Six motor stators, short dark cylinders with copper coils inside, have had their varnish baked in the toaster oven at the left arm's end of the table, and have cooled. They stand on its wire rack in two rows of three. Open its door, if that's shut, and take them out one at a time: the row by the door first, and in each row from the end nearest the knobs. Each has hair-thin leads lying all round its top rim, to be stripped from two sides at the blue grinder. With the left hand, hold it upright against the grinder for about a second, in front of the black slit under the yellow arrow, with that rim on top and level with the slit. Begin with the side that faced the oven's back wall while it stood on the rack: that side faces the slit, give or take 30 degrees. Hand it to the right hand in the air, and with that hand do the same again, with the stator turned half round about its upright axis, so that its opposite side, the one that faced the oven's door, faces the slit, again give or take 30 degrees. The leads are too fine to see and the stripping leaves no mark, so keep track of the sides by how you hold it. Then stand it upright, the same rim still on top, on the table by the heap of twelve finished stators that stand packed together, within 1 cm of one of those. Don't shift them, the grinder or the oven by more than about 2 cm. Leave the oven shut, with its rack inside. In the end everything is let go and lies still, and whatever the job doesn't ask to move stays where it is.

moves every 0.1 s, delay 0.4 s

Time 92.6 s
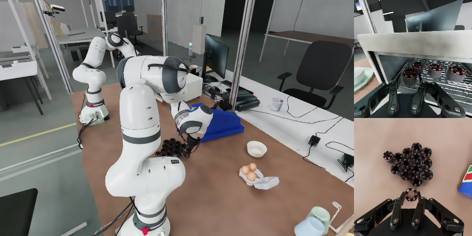C533 R517700459476596517559500580043e482548389 L480690689554530579582500443056e373575638

R504507500 L499497499
R504507500 L499497499
R503506500 L499497499
R503505500 L499497500
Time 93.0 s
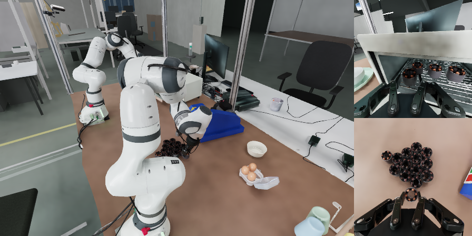C533 R516701460476596517559501580043e481549391 L480690689554530579582500443056e373575638

R502503500 L498497500
L498498500
L498499499
R499498500 L498500499
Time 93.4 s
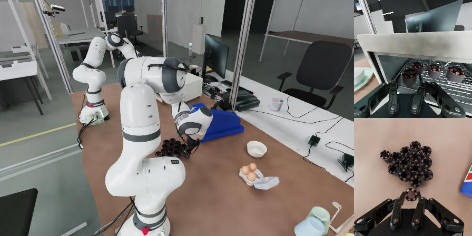C533 R517703460476595518561500579043e481550392 L480690689554529579582500443056e373575638

R499498500 L498501499
R499498499 L498501499
R499498499 L498501499
R499498499 L498500499
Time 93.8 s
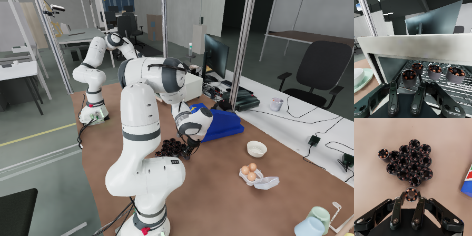C533 R517704460477596518561500579043e481551393 L480689689555529579582500443056e373575638

R499498499
R499498499
R499498499
R499498499
R499498499
R499498499
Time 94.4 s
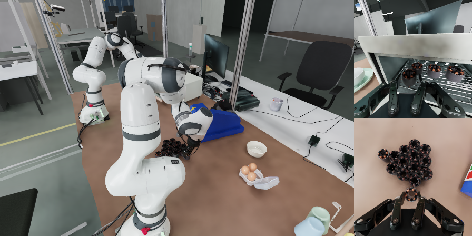C533 R517704460477596518561500579043e481551393 L480689688555529579582500443056e373575637

R499498499
R499498499
R499498499
R499499499
R499499499
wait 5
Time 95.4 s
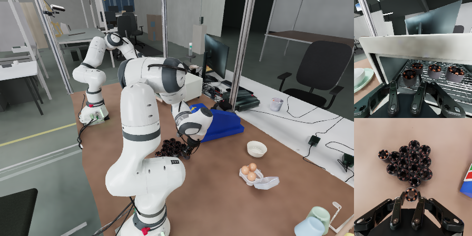C533 R517703460476595518561500579043e481550393 L480689689555529579582500443056e373574637

hold
R499501503 L500501501500500500460
R498503507 L500501501500500500460
R498506506 L500501500500500500460
R498509506 L500501500500500500460
R498509506 L500501501500500500460
R500509506 L500501501500500500460
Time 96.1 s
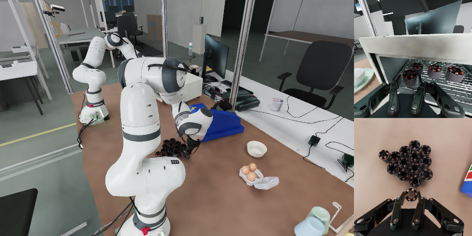C533 R517703460476595518561500579043e481550393 L480689689555529579582500443049e373574637

R501508505500500499514
R501507505499500499510
R501507505499500499510 L500495501
R501507505499500500505 L500489500
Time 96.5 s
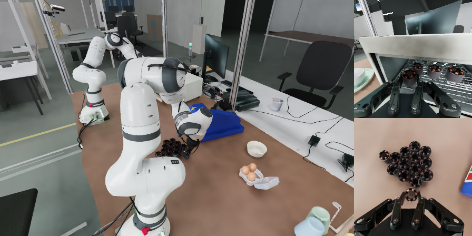C533 R516703460476595518561500579043e481550393 L480689689555529579582500443043e372574637

R501501505 L494486491
R501495504 L488483482
R500486504 L480482470
R500477503 L474481463
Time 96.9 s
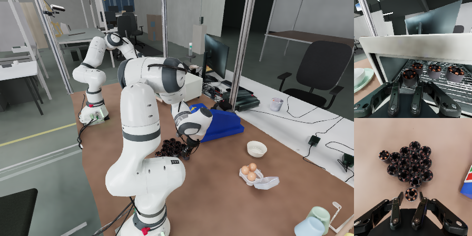C533 R516703461476595519561500579054e481550393 L480689689554529579582500443043e372574637

R499466502 L473481458
R496460500 L474481456
R493459501499500501500 L481481454502501497490
R492462502499499502500 L487482454501502497490
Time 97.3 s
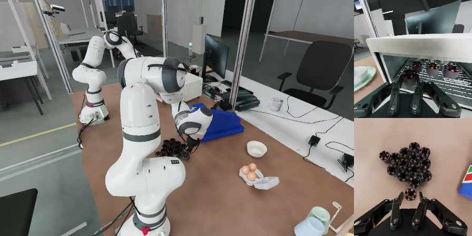C533 R517701461477595519560499580053e481549391 L477688684554531578582500443043e371571636

R492461506498497502500 L496483454501502496490
R494461509498496501500 L503483454501503496490
R497460516497493500500 L510484453502503495490e507493486
R499460522497490500500 L515485453502503495490e509497489
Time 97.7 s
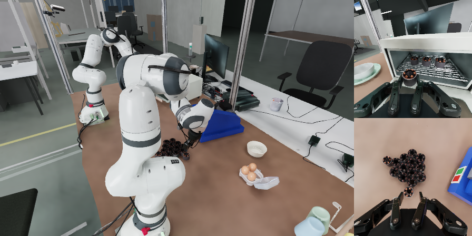C533 R518690463477595519560498580053e483545382 L470687670554532578581503442043e370566630

R501466529497485500500 L516487453501503495490
R504473534496481499500 L518491453501503496490
R506483538496477498506 L519493453500504497490
R509493541495474496506 L519495452500504497490
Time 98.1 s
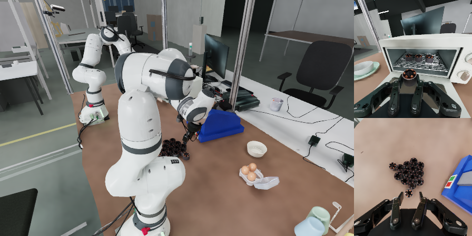C533 R516678466475595519554497584053e485543372 L470685656557532576579503439043e371563627

R510501543494472495514 L520496452500503498490e517511501
R510506545494472495509 L520496452501503498490e519514503
R510507547494472496509 L520498451501503498490
R509507548494472497500 L519500451500503498490
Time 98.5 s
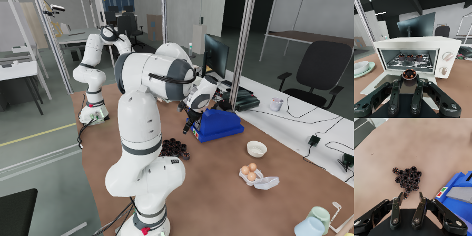C533 R515665475469594516537496593056e485543373 L473683643561531573577502436043e374563624

R508507546495473497500 L519500451500503498490
R507507545495475498500 L521498451500503498490
R505509537495479498500 L522497451500503498490
R504511530495483499500 L524497451500503499490
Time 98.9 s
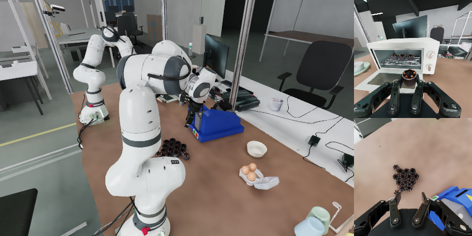C533 R516661486469595508510495599068e483547385 L477682629564530571574502432043e378564623

R504514520495489499500 L525497451499503499490e526519495
R503516512495494499500 L525497451499503499490e527520495
R502516507495497499500 L525498451
R500516504495498499500 L524500452499502499490
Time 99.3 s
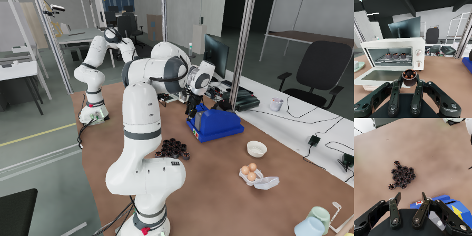C533 R518658497470595500486495599068e483552396 L480682614567530568571502429043e383567622

R499516503495498499500 L524500451499502499490
R499516502495498500500 L524500450499502499490
R501516502495498499500 L524499449499502498490
R503514502496499499500 L524499449499502498490
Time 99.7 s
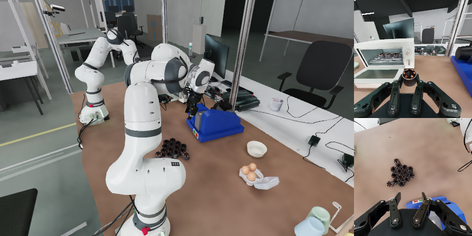C533 R519658500471596499480495598068e483555400 L484681601570530565567502426043e389570619

R503509502497499499500 L523499449499502499490
R502503500 L522500449499502499490
R501498499 L522500449499502499490
R500495498 L522500449499502499490e525517473
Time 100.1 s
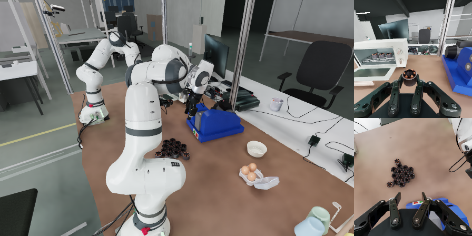C533 R518660500470595496479498598068e483556402 L489681587573530561564501423043e395574616

R499495498 L522500449500502500490e524517471
R498497497 L522500449500502500490
R498498497 L524500450500502499490
R497498497 L524502451500502499490
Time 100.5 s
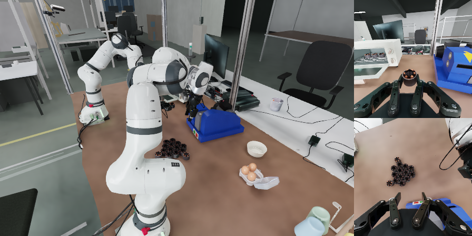C533 R519663501471595493478501598068e484559405 L493680572576529558560501420043e401578610

R497498497 L527504453500502499490
R497498497 L529505454500502500490
R498499497 L533505456500502499490
R498500497 L534505459500503499490
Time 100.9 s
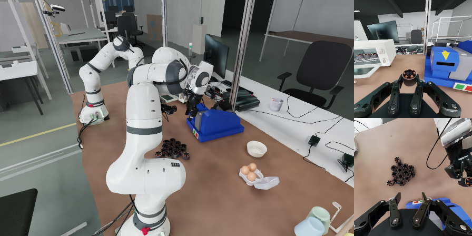C533 R519663502471595493478500598068e484559405 L497679558579530554557501418043e406581604

R498501498 L530506468
L530506474
L531505478499503499490e510514483
L531504480499504498490e508513485
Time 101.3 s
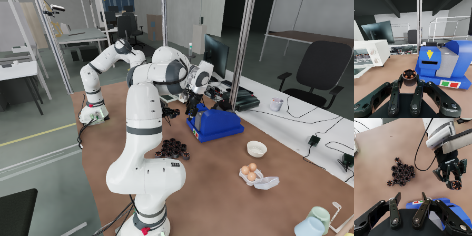C533 R519662501471595493478500598068e484558405 L503680546580530552554501416043e410585597

R501501502 L529503481499504498490
R501501502 L523502484500503498490
R501501502 L520502486500503498490
R501501502 L520503489500503498490
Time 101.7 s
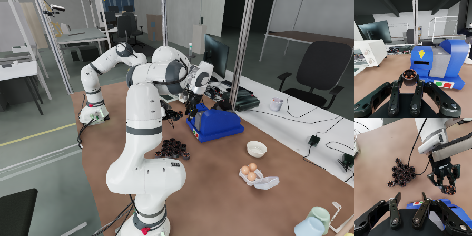C533 R518662500470595493478500598068e484558404 L509681540580531551553502415043e413589593

L520503490500503498490
L521503491500502498490
L521502491500502498490
L520502491500503498490
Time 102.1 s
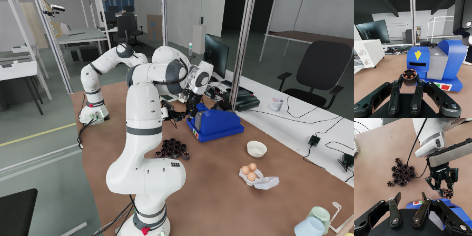C533 R518662501470595493478500598068e484558404 L513681539581531551553502415043e414590592

L518502490500503498490
L515502489500503498490
L512502489500503497490
L511502488499503497490
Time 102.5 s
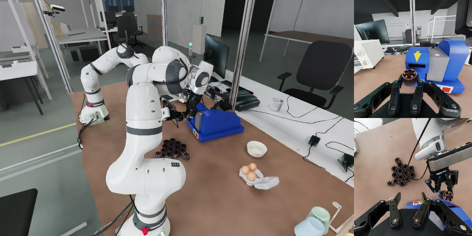C533 R518662501471595494478500598068e484558404 L515681539580531551553502415043e414591592

L511502488499503497490
L509502491
L506502494
L504501497
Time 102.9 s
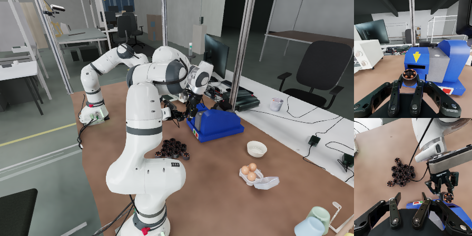C533 R518662501471595494478500598068e484558404 L517681539581531550552502415043e414591591

hold
hold
L499499501
L499499501
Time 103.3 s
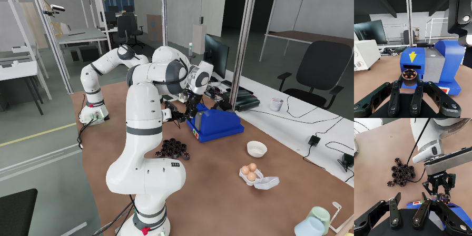C533 R518662501471595494478500598068e484558404 L519681537583529548550501414043e415593590

L498499501
L498499501
L498499501
L498499501
L498499501
L498499501
L498499501
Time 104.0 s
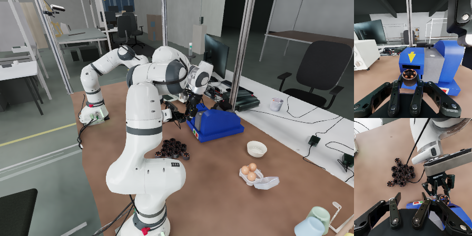C533 R518662501471595494478500598068e484558404 L520681536583529548550500414043e415594590

L498499501
L498499501
L498499501
L498499501
L499499501
L499498502
L500498502
L500498502
L500498501
hold
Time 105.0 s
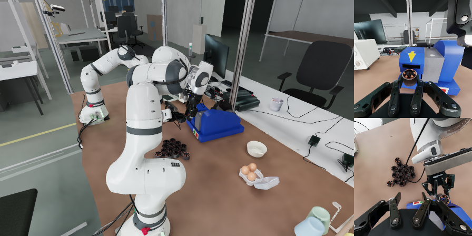C533 R518662501471595493478500598068e484558404 L519682536583529548550500414043e415593590

hold
hold
hold
L503500500
L506500502
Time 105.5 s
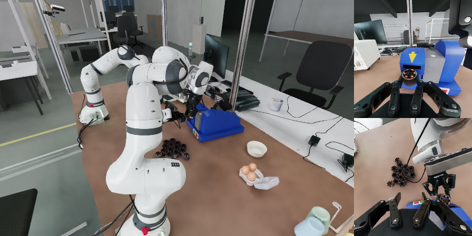C533 R518662501471595493478500598068e484558404 L519681537583529548550500414043e415593590

L506500502
L508500503
L510500503
L510500502
L509500501
L508500500
L508500500
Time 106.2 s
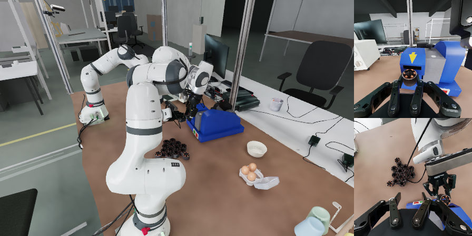C533 R518662501471595494478500598068e484558404 L520681538583529548550500414043e415593591

L508500499
L507501500
L507501500
L507501499
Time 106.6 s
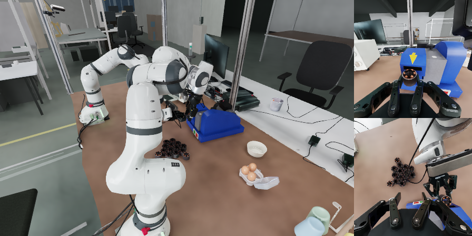C533 R518662501471595494478500598068e484558404 L520681538583529548550499413043e415593591

L507501499
L507501499
L507501499
L507501499
L507501499
L507501499
L507501499
L498500496
L489499493
L477498485501501501490
L465497479501503501490
R495500508 L462496471502509500490
R490501516 L462494468502513500490
R484503528 L468491468502517499490
R478505536 L473490467501520499490
R476507541 L478491474500518499490
R476509541 L482492483500514499490e488478505
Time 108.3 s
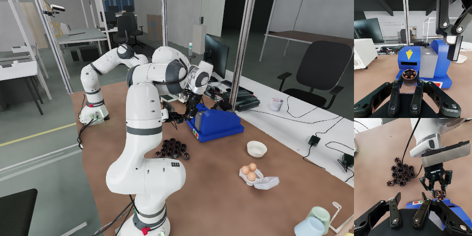C533 R518662501471596494478500598068e484559405 L515681531585531542545500410043e414591591

R482507532 L486494492500508499490e490483504
R486512524501502503500 L489494498500504499490
R488514517501502503500 L492495500
R489513512502502504500 L493496502
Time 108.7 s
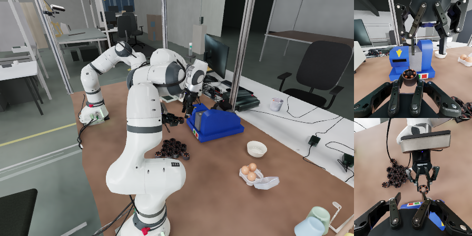C533 R513663510473596493477501597068e482562409 L509680520592530526527501404043e412587591

R490513509502502504500 L494497502
R491512508503502504500 L494497502
R493511507503503503500 L495497502
R493510506503503503500 L497497502
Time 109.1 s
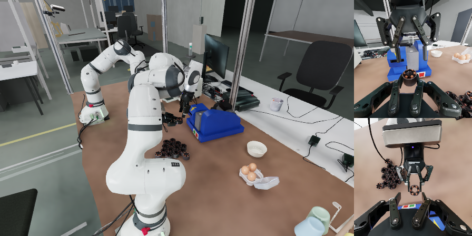C533 R509667516474596491477503597068e482567414 L507679518593530522522502403043e411584592

R493510505503503504500 L498497502
R492510504503502504500
R492511503503502504500
R493508502503502504500
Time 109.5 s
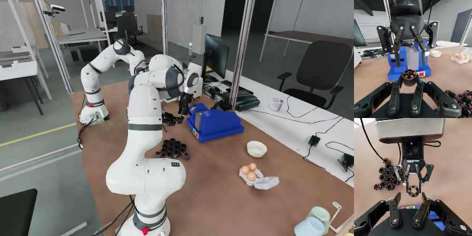C533 R508670517474596491477503597068e481569416 L506679518593530521522501402043e411584592

R494506502503502504500
R494503502503502504500
R495501503503502504500
R494501503503502504500
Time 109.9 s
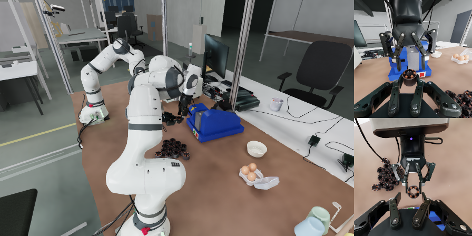C533 R507673517474596491477503597068e481570417 L506678519593529521522501402043e410583592

R494501503503502504500
R496501501502502503500
R498500500
R499498499
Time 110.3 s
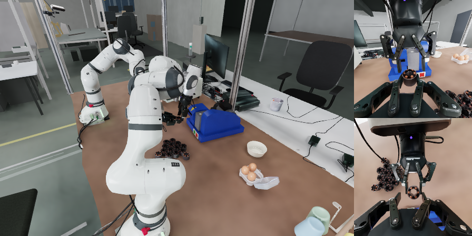C533 R507674517474596491477503597068e481570417 L506678519593529521522501402043e410583592

R499497499
R499496498
R498497498
R499497498
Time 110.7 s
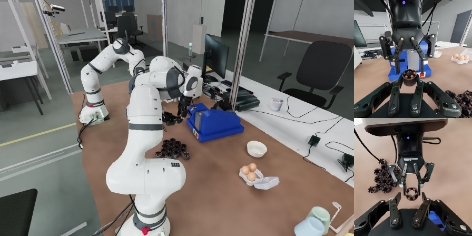C533 R506675518472596493479501598068e482570417 L506678519593529521522501402043e410583592

R499499499
hold
hold
hold
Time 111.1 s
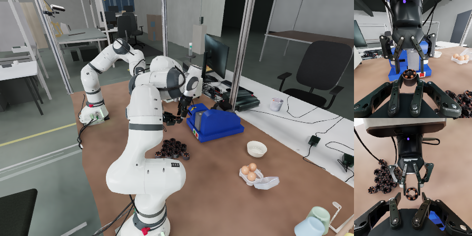C533 R506674518471596494479500598068e482570416 L506678519593529521522501402043e410583592

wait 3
R500504500500499500482
R498508501500499500482
R498508501500499500483
R499507501
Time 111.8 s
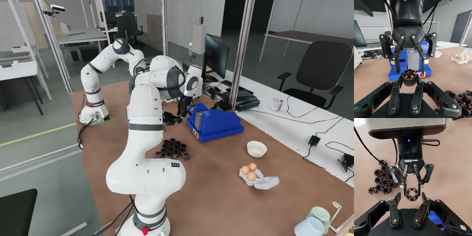C533 R505674518471595494479500598068e482569416 L506678519593529521522501402043e410583592

R500505501
R501504501
R501503501500500500460
R501502501500500500460 L502499500
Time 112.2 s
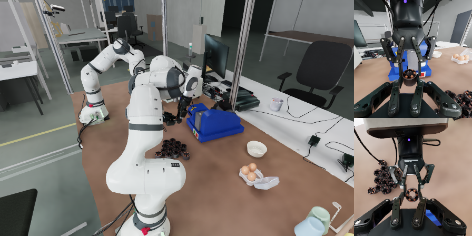C533 R505675518471595494479500598050e482569416 L505678519593529521522501402043e410583592

R501502501500500500460 L502499500
R501502499499500500460 L502499501
R501502500499500500460 L502498501
R501502500499500500460 L502498501
